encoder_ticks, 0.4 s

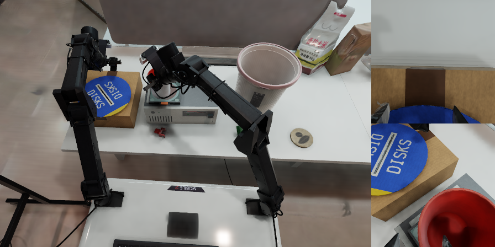R joints 50 124 133 -48 -1 -2, 387 142 273, 48 60 -64, 78 -63 -1, 31. L joints 8 133 138 -68 4 9, 544 390 147, 42 0 -91, 2 -100 1, 57. Camera -186 -9 864, 54 3 -84, 6 -100 1
2617,3458,3566,1501,2033,2026,31,2143,3565,3615,1279,2092,2146,57

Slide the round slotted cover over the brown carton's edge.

2617,3458,3566,1501,2033,2026,30,2142,3549,3549,1325,2091,2145,56
